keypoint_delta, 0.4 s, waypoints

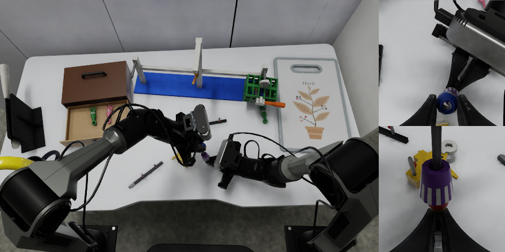R 31 810 231, -76 57 30, 37 0 93, 5. L -1 706 248, 55 83 0, 16 -10 -98, 20. Camera 844, -4 92 40, 100 4 0

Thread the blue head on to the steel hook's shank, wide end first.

R499498501500497505496496496 L491480496496503517502499479
